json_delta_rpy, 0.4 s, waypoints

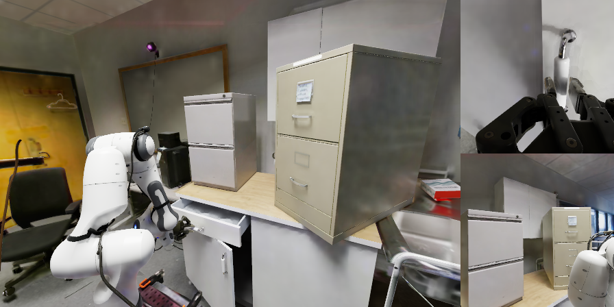R 500 193 -106, 84 -10 -53, 53 -4 85, 20. Camera -168 -551 588, 81 54 -24, 54 -84 -5

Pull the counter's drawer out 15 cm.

{"arm": {"position": {"x": -2.3, "y": 3.1, "z": -0.3}, "rotation": {"roll": 1.2, "pitch": 0.1, "yaw": -0.6}, "grip": 0.50}}
